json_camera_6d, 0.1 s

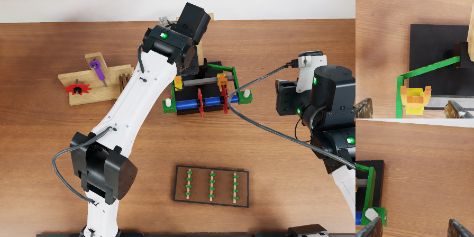R 257 -82 685, -6 -52 85, 100 -8 2, 46. L -6 -141 779, -4 -7 100, 99 -12 3, 52. Camera 881, -2 -37 -93
{"right": {"position": [0.257, -0.082, 0.685], "rotation": [-0.061, -0.851, -0.522, 0.996, -0.082, 0.017], "gripper": 0.046}, "left": {"position": [-0.006, -0.141, 0.779], "rotation": [-0.121, -0.990, -0.076, 0.992, -0.123, 0.026], "gripper": 0.052}}

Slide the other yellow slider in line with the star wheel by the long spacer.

{"right": {"position": [0.268, -0.057, 0.703], "rotation": [-0.089, -0.891, -0.444, 0.993, -0.114, 0.030], "gripper": 0.047}, "left": {"position": [-0.002, -0.133, 0.796], "rotation": [-0.112, -0.992, -0.060, 0.993, -0.114, 0.026], "gripper": 0.051}}
